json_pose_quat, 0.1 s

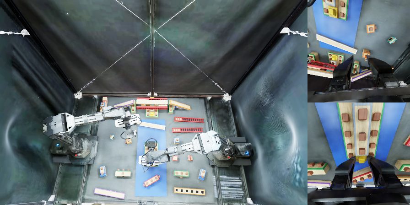R -90 0 41, 1 0 -100, 1 -100 0, 31. L 135 135 149, 2 -10 -99, -27 96 -10, 37. Camera -248 -11 1233, 45 0 -89, 1 -100 1
{"right": {"position": [-0.090, 0.000, 0.041], "rotation": [0.002, 1.000, 0.004, 0.003], "gripper": 0.031}, "left": {"position": [0.135, 0.135, 0.149], "rotation": [0.004, -0.138, 0.989, -0.050], "gripper": 0.037}}

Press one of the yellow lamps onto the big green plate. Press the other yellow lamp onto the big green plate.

{"right": {"position": [-0.091, 0.001, 0.042], "rotation": [0.002, 1.000, 0.005, 0.003], "gripper": 0.000}, "left": {"position": [0.135, 0.135, 0.150]}}
